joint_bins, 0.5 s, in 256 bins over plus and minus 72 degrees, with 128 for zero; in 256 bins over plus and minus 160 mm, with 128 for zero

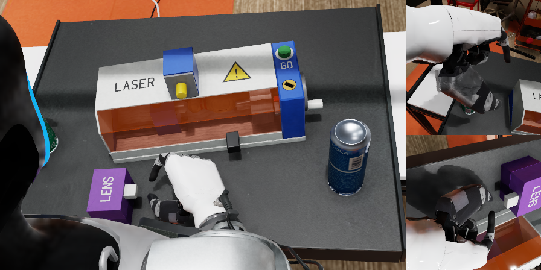R joints -12 -26 52 9 -24 3 -25, 265 39 36, 21 76 -61, 93 3 36, 19, tips 11 86 182, 0 121 181, -11 83 117, -28 85 117, -46 87 119. L joints -16 56 23 -9 5 7 -57, 330 207 231, 17 -59 -79, -98 2 -22, 68, tips 6 -60 187, -3 -146 182, -16 -83 118, -33 -83 117, -51 -87 118. Camera -117 -199 740, 55 19 -81, 11 -98 -16

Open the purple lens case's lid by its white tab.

126 137 131 131 125 134 127 45 128 128 128 128 128 128 128 128 128 128 128 128 128 128 128 128 128 128 128 128 128 128 194 128 128 128 128 128 128 128 128 128 128 128 128 128 128 128
